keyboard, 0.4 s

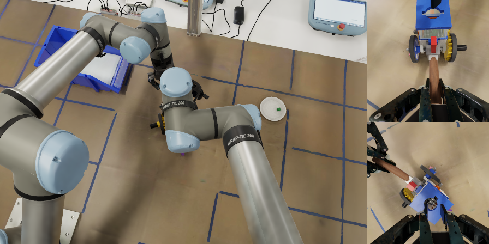R -17 807 257, 0 100 -1, 80 -1 -60, 30. L -57 873 408, 12 90 -41, -98 3 -22, 23. Camera 972, 0 95 31, 100 0 0

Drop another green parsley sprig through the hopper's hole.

R> d5 r22 s1 L> x23
